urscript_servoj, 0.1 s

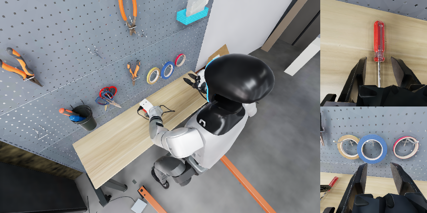R joints 5 -35 4 -9 36 -9 4, 315 -217 219, 98 17 -2, 17 -98 0, 42. L joints -47 9 -41 46 -69 19 37, 357 49 31, 57 -1 -82, 15 -98 12, 42. Camera -74 287 835, 44 -34 -83, -61 -79 0
servoj([0.0897, -0.6188, 0.0631, -0.1621, 0.6219, -0.1535, 0.0740]) # right
rq_move(125) # right
servoj([-0.8198, 0.1493, -0.7140, 0.8010, -1.2067, 0.3363, 0.6492]) # left
rq_move(124) # left

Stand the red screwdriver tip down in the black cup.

rq_move(123) # right
servoj([-0.8565, 0.1124, -0.7247, 0.9131, -1.1854, 0.3104, 0.5911]) # left
rq_move(122) # left
